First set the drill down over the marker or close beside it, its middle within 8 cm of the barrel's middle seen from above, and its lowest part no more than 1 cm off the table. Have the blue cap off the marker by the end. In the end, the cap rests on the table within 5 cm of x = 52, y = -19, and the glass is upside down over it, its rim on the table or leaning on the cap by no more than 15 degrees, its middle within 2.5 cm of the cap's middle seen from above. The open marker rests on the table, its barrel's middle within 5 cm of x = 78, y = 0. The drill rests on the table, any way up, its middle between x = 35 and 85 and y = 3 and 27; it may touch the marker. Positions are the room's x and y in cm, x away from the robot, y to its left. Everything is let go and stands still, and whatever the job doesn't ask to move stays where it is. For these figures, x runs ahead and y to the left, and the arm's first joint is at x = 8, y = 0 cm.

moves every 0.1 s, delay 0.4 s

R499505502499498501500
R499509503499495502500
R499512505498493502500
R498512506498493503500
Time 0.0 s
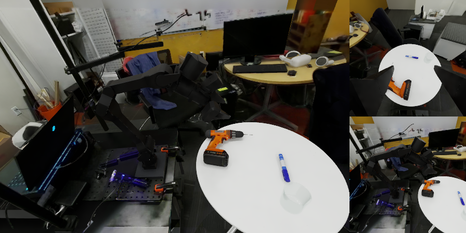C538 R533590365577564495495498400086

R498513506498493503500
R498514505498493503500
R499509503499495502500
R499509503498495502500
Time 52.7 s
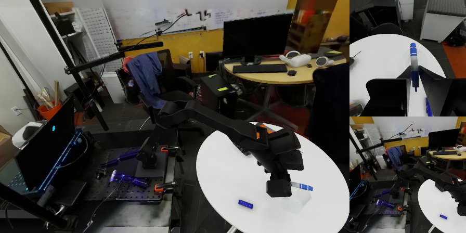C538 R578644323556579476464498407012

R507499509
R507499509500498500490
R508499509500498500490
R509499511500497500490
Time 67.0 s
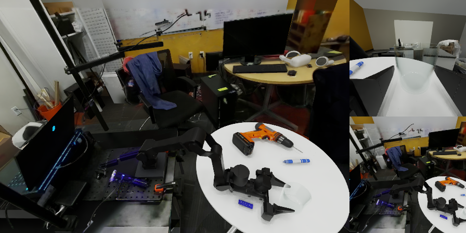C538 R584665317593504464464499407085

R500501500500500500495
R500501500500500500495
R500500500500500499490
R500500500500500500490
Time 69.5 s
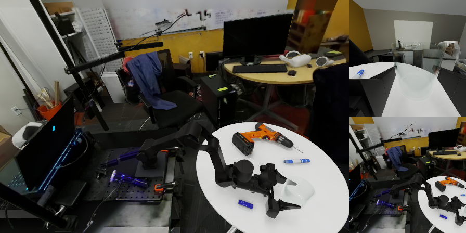C538 R584656317593506463463500407074

R485498500504502502500
R485498501504502502500
R485498501505501502500
R485499500505501502500
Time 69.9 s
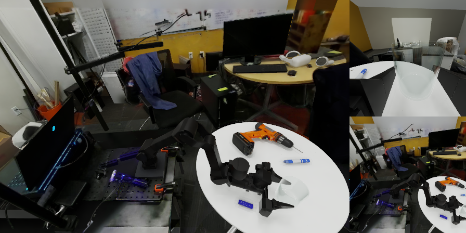C538 R578655317592510462461504408074

R491499500503501502500
R491498500502501501500
R488498501503501502500
R485498501504502502500
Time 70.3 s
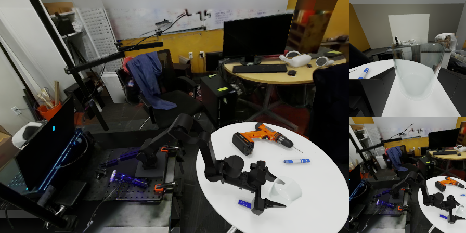C538 R572654317591515460459508409074

R485498500505502502500
R485499500505502502500
R485498501504501502500
R485497501504502502500
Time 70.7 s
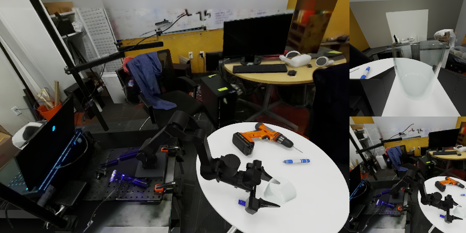C538 R568653317589519459457511410074

R486497500504502502500
R486499500504502502500
R487499500504501502500
R488499500504501502500
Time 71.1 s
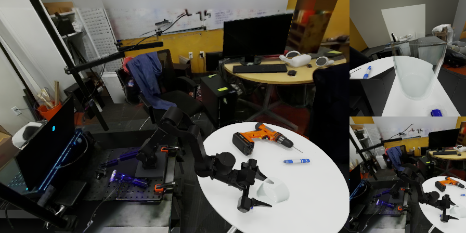C538 R561652318588524458454515413074

R489498501503501502500
R489499501503501502500
R491499500503501501500
R492499500
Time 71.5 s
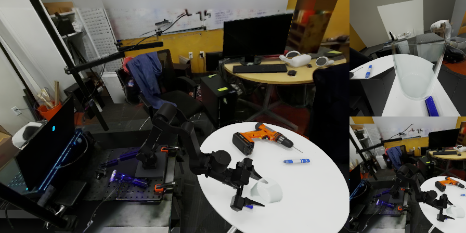C538 R557652318586529458452519414074

R493499500502501501500
R493499500
R494499500502501501500
R494499500
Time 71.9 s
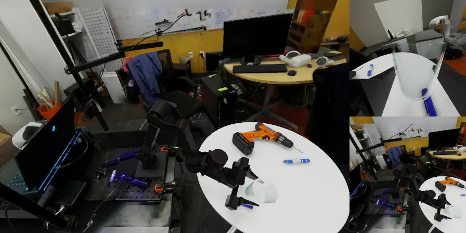C538 R553651318585531458450521416074

R495499501502501501500
R495500500
R496499500
R495500501501500501500
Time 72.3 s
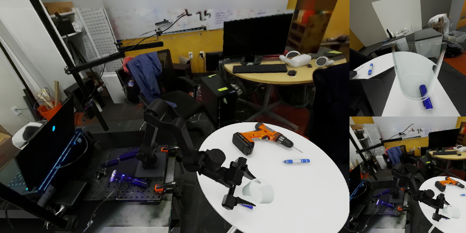C538 R550651318584534458449522417074

R495498500502501501500
R495499499
R496500500
R496499500501500500500
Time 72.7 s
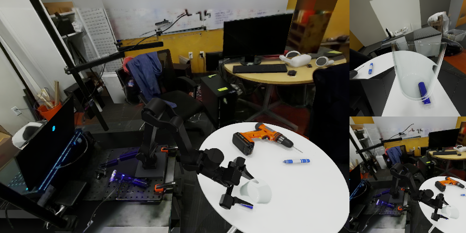C538 R549650318583535457448523417074

R495499500
R496499500502500500500
R498500500521508491500
R499500500540515481500
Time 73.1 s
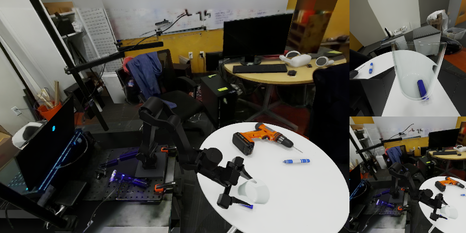C538 R547650318583537457447524418074

R500499500549519476500
R500499500548519476500
R500499500548519476500
R500500500549519476500
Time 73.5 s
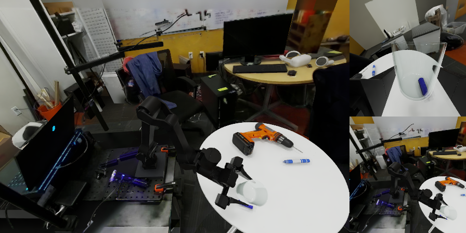C538 R546650318583538459444551435074

R500500500549519476500
R500500500549519476500
R501499500549519475500
R500500500549519476500
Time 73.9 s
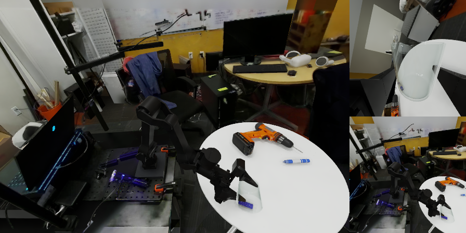C538 R546649317584537459459591499074

R500500499549519476500
R500500499548519476500
R501499500548519475500
R500499500549519475500
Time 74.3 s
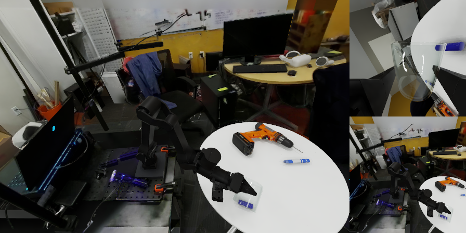C538 R545649316584536459505570571074

R500500500529511486500
R500500500510504496500
hold
hold
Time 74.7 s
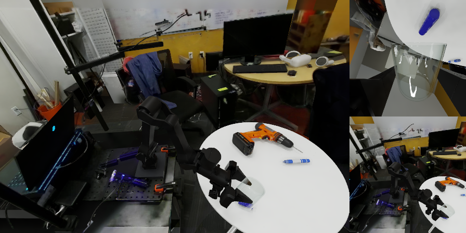C538 R545650316584534458539514591074

hold
hold
R503505498500500499509
R506510495
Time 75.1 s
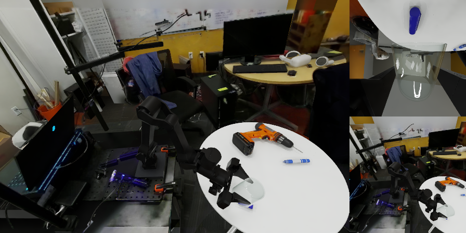C538 R544651316584535458543504590074

R506509496
R505509496500500500509
R506510496
R505511495
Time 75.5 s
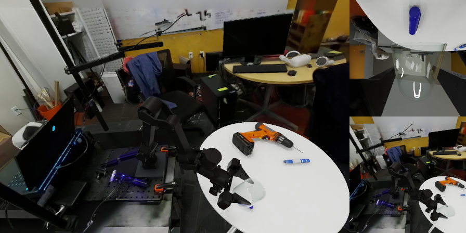C538 R546652315584534458544504590076

R505510496
R504507497
R503507498
R501508500
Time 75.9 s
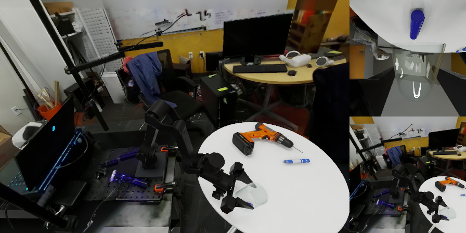C538 R548656314584534458544504590076

R501507500
R499506501
R497505501
R496505502
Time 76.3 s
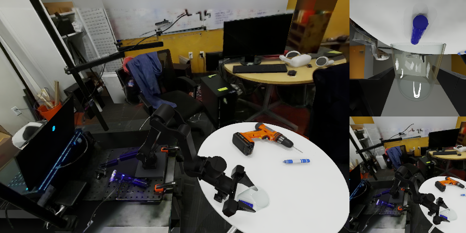C538 R549660313584534458544504590076

R496504502
R495504502
R495505502
R495506503
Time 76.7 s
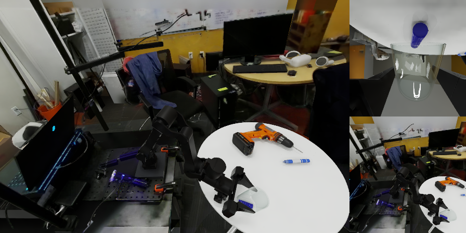C538 R548661313584533458544504590076

R497504502
R496504502
R496505502
R495506503
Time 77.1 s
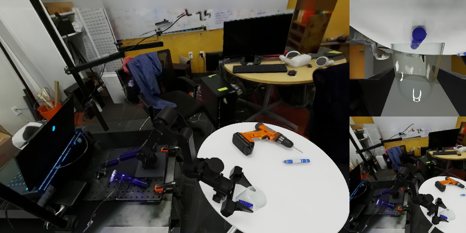C538 R547661314584533458544504590076

R495506502
R495506502
R496505502
R496505502
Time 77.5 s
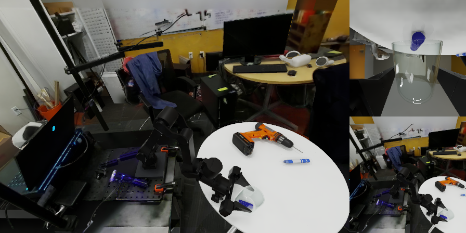C538 R546662314584533458544504590076

R496504502
R497504502
R499503501
R499503500
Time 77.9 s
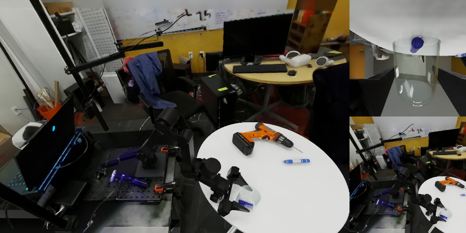C538 R545663315584533458544504590076

R499502500
R499503501
R499502501
hold
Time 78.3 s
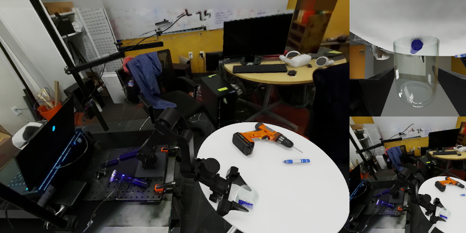C538 R544663315584533458544504590076

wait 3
R500500500500500500514
R500500500500500500510
R500500499500500500506
R502497500
R502498500
hold
hold
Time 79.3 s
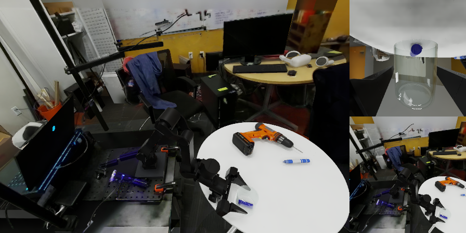C538 R543665316584535458544504590085

R498497501
R494496502
R489492506
R484489508
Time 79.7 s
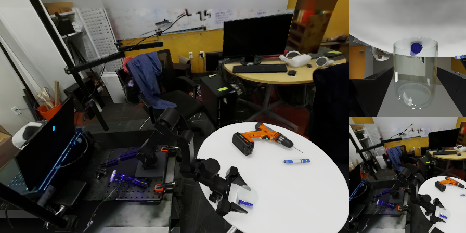C538 R544664315584534458543504590085

R481482509
R480477510
R480474511
R481472510
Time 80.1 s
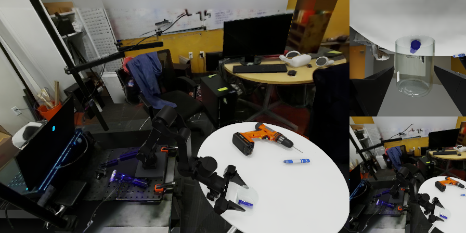C538 R539660318584534458544504590085

R485479507
R490486505
R495494502
hold
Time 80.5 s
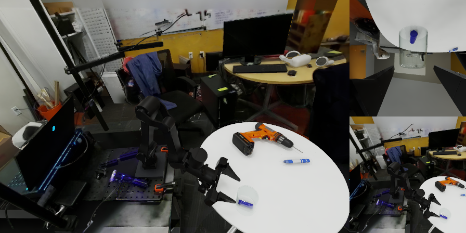C538 R532649321584534458544504590085

hold
hold
hold
hold
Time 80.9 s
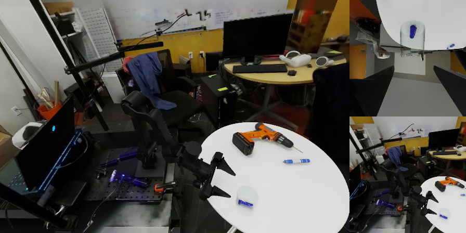C538 R530647322584534458544504590085

hold
hold
hold
hold
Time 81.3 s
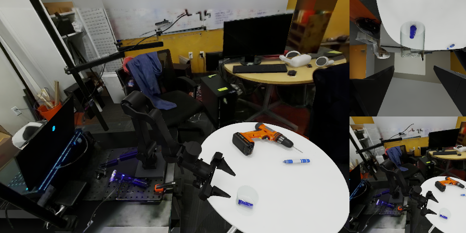C538 R530647322584534458544504590085

hold
hold
hold
hold
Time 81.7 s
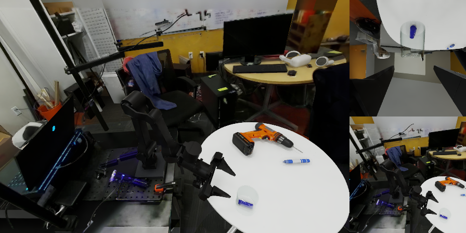C538 R530647322584534458544504590085

hold
hold
hold
hold
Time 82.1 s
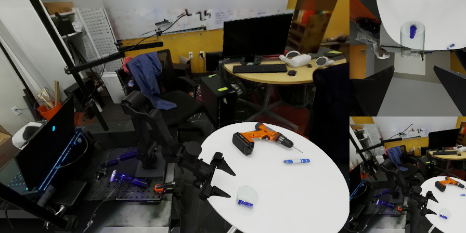C538 R530647322584534458544504590085

done
